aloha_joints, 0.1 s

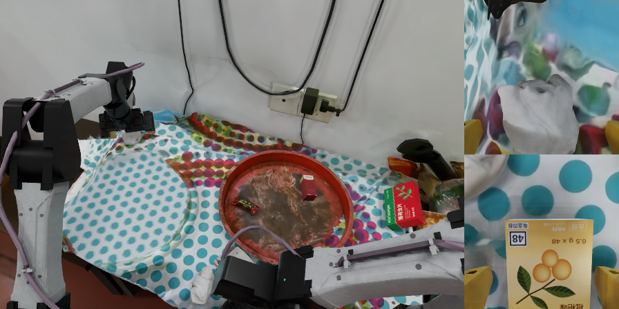R joints 77 89 40 -25 11 32, 91 -35 22, 25 23 -94, 70 -72 0, 77. L joints -2 138 116 -47 -5 -14, 550 305 45, 35 8 -93, 22 -98 0, 92. Camera -97 -6 674, 66 1 -75, 1 -100 0
[-0.035, 2.410, 2.017, -0.823, -0.081, -0.239, 0.98, 1.349, 1.548, 0.696, -0.433, 0.196, 0.556, 0.82]

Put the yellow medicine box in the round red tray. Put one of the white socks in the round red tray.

[-0.033, 2.449, 2.015, -0.828, -0.082, -0.236, 0.98, 1.346, 1.558, 0.691, -0.433, 0.192, 0.561, 0.83]
